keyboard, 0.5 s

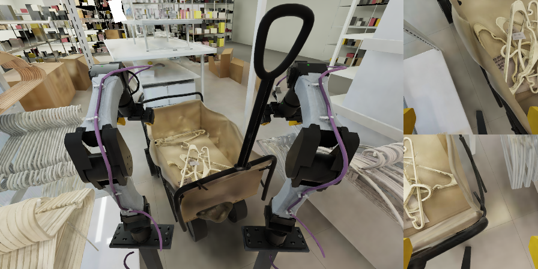R 288 338 593, -1 88 48, 100 1 -1, 93. L -260 335 602, 0 88 47, 100 1 -2, 93. Camera 975, -1 55 84, 100 1 0

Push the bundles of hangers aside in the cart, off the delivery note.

R> a9 f42 w22 k3 q4 l2 x11 L> d48 f16 s2 k4 e2 j1 x6
